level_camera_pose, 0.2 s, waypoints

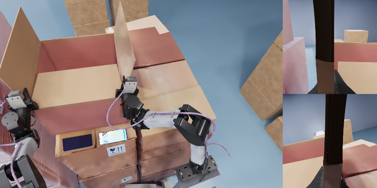R -79 693 579, -14 -16 98, 96 23 17, 4. L -527 684 497, -21 -17 96, 98 -1 21, 4. Camera 1024, 0 82 57, 100 0 0
R480673395486484598596523517004 L368671374479483596598499521004

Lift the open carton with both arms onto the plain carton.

R480665394484476596593529523000 L369663373480474594598503521000
